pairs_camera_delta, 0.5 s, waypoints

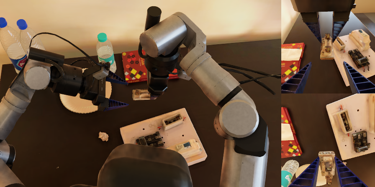R 37 -2 969, -3 49 87, 4 87 -49, 36. L -48 0 966, 90 19 39, 3 87 -49, 77. Camera 994, 0 -49 -87

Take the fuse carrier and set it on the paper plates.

R: position x=-1 y=+0 z=-1 rotation rx=+0.0 ry=-0.1 rz=+0.0 grip=-36 | L: position x=+24 y=+1 z=+4 rotation rx=+0.0 ry=+0.1 rz=+0.2 grip=-27
